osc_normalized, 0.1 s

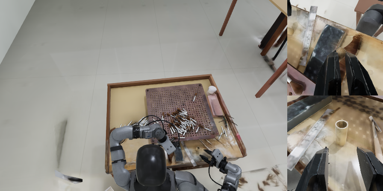R 165 -299 27, 63 65 -43, 71 -70 -1, 36. L 163 -107 79, -37 -49 -79, -53 81 -25, 9. Camera -111 25 1011, 57 2 -82, 1 -100 -2

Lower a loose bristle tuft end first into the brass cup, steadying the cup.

[0.000, 0.000, 0.000, 0.000, 0.000, 0.000, 0.09, 0.003, -0.027, 0.002, -0.034, 0.049, 0.092, 0.87]
